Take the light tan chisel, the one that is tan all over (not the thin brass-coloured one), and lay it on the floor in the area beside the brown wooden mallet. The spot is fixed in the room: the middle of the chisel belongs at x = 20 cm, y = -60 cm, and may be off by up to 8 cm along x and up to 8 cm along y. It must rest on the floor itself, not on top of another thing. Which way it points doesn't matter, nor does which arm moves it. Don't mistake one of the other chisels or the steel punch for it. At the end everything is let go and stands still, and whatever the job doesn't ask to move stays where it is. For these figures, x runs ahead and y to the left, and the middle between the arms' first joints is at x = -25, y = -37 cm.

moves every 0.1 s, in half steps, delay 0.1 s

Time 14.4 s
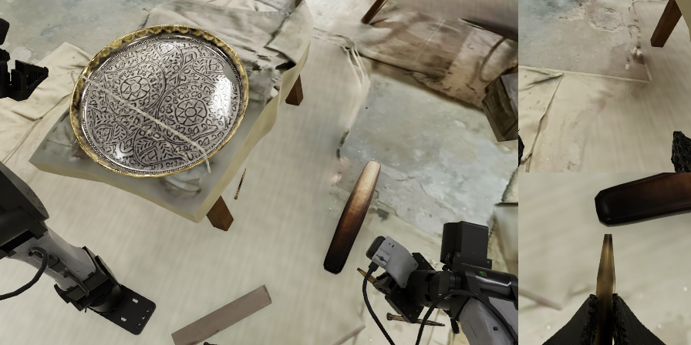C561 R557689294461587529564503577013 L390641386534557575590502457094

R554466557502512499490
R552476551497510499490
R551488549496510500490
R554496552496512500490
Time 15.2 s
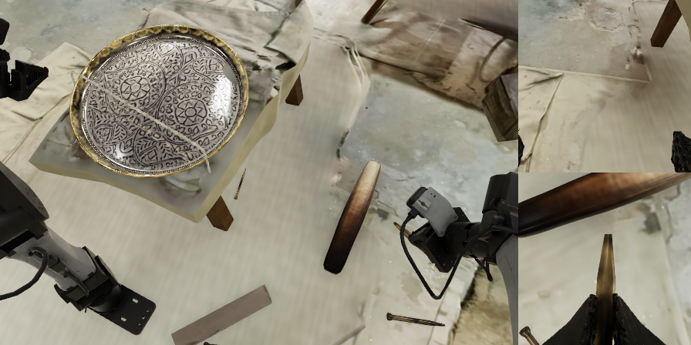C561 R575683314466587535573501568013 L390641386534557575590502457094

R559528557497514499490
R548526544499512498490
R547534545500514496490
R546542547502514495490
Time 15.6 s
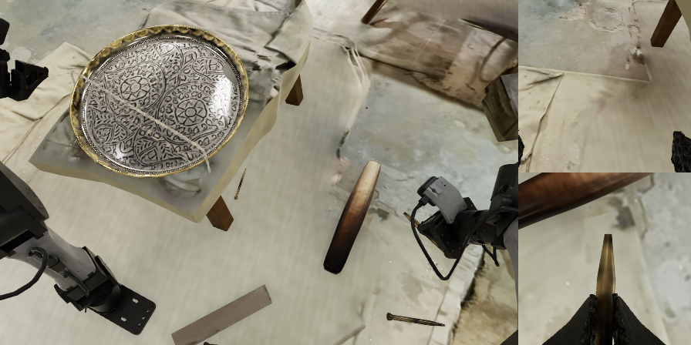C561 R582687320466588534576505565013 L390641386534557575590502457094

R554554561502518495490
R550546552504516494490
R546554547505518491490
R544560544507518490490
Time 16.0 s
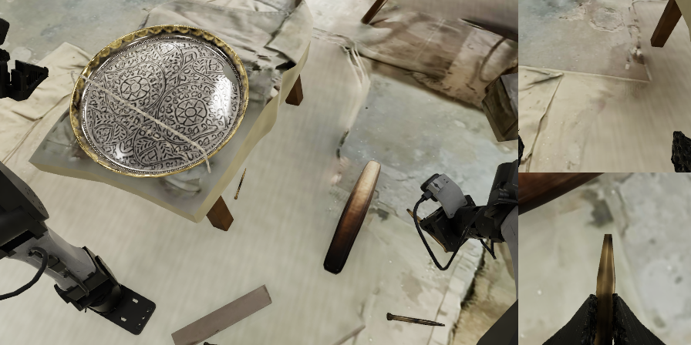C561 R587695325467588534579506561013 L390641386534557575590502457094

R541564541505518491490
R536580532501518493490
R531584521499518492490
R524574513500514491490
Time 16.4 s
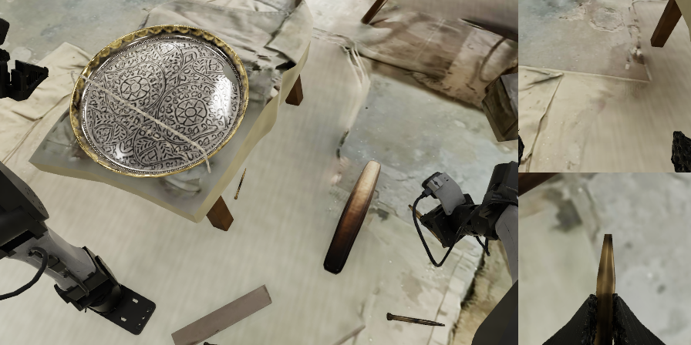C561 R590702331469588537582505557013 L390641386534557575590502457094

R522564510500510491490
R519552509501508493490
R517548508501508493490
R515548504499508494490
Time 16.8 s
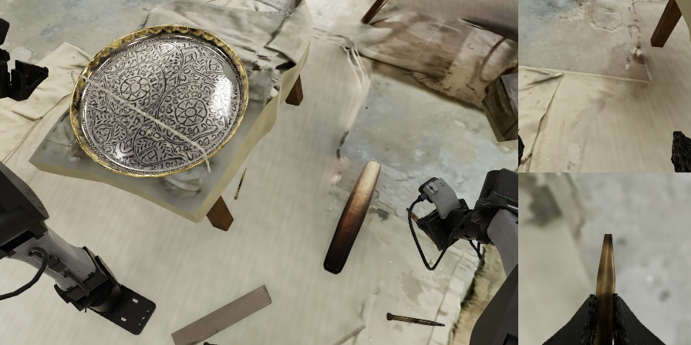C561 R591709332471588538583504555013 L390641386534557575590502457094

R513550501499508494490
R513542501499506494523
R513536499499506494523
R513536499497506493518
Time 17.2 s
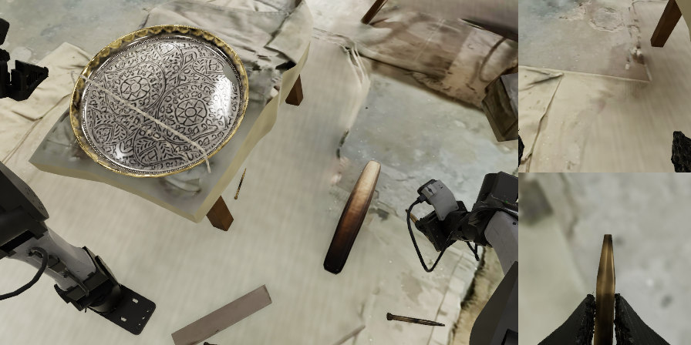C561 R592711332471587539584503555025 L390641386534557575590502457094

R510536493495506494500
R509536491495506494500
R509536491495506494500
R512514488493506494500
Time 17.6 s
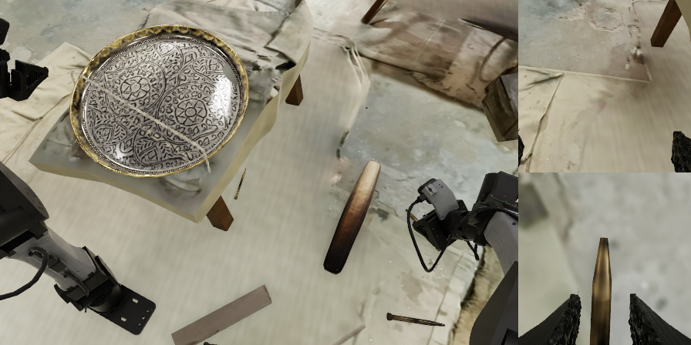C561 R592712333471587541584502555034 L390641386534557575590502457094

R512494483493506494500
R516462477493506494500
R521428473495506494500
R523402472497506493500
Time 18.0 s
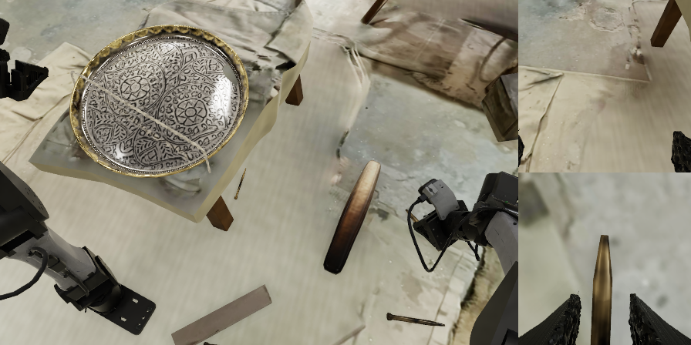C561 R593711331471588538584505554034 L390641386534557575590502457094

R522380477500504491500
R517392479502502490500
R512416477499502494500
R504454476496502495500
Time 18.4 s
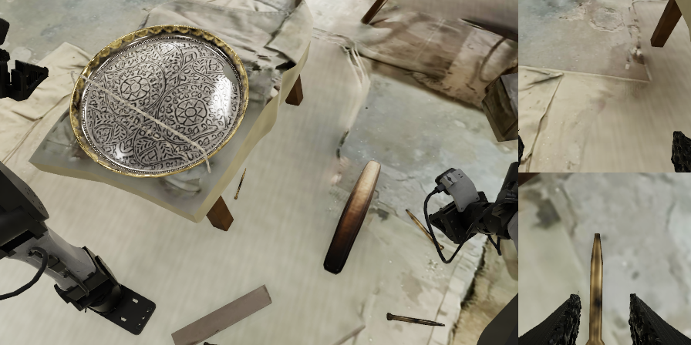C561 R595695331473587541585502553034 L390641386534557575590502457094

R504474480496500495500
R502480486498500495500
R506480493501500493500
R507478497503502492500
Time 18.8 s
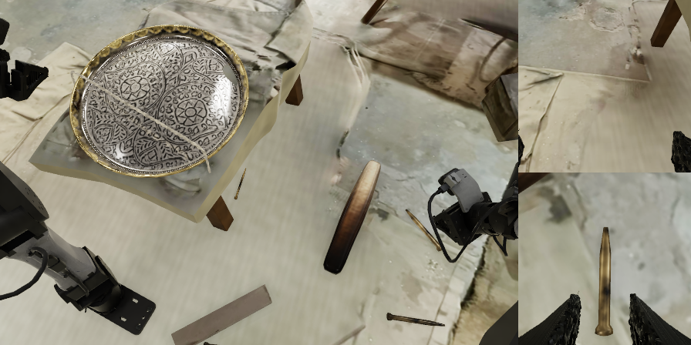C561 R595694328471588538585505553034 L390641386534557575590502457094

R508478499503502492500
R508478499503502492500
R510478498503502492500
R510478498503502492500
R510478498503502492500
R508478499503502492500
R508478499505502491500
R509478500505502491500
R508480499503502492500
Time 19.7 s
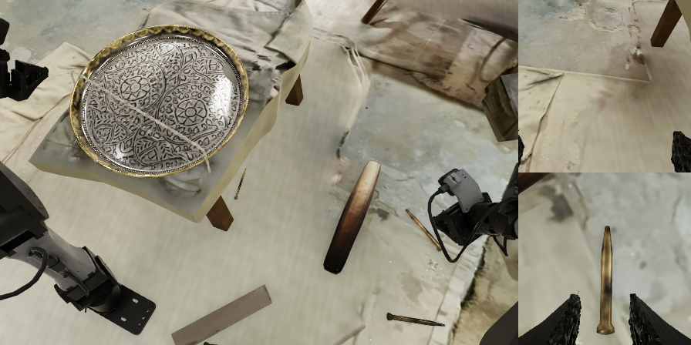C561 R595694328471588538585505553034 L390641386534557575590502457094

R508482499503502492500
R508484499503502492500
R508484499503502492500
R508484499503502492500
R508484499503502492500
R508484499503502492500
R508486499503502492500
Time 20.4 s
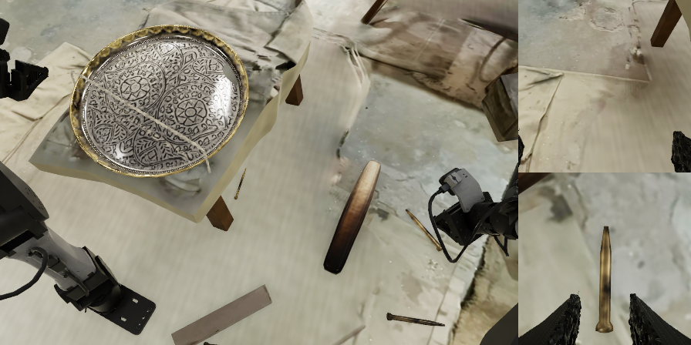C561 R595693328473588539585503553034 L390641386534557575590502457094

R504492500
hold
R502506499
R500508500
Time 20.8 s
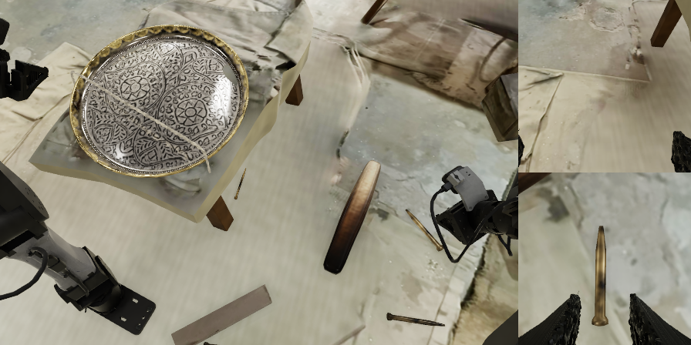C561 R596691328475588540585501552034 L390641386534557575590502457094

R500508500
R500508500
R498508501
R500508500
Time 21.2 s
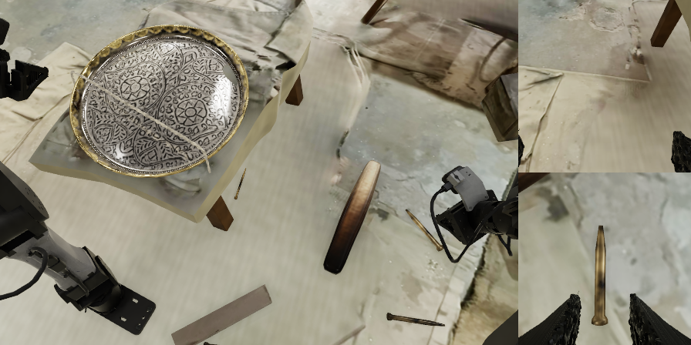C561 R596691328475588540585501552034 L390641386534557575590502457094

R499508498
R497508499
R497508499
R497508499
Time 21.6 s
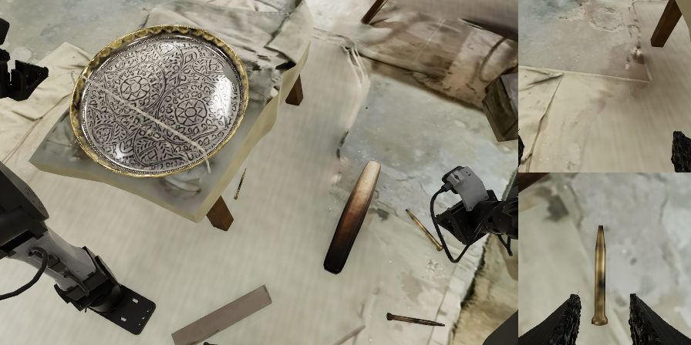C561 R596691328475588540585501552034 L390641386534557575590502457094

R497508499
R497508499
R497508499
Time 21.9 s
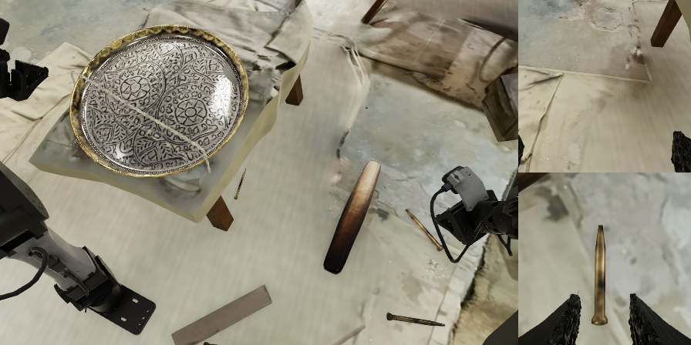C561 R596691328475588540585501552034 L390641386534557575590502457094

done
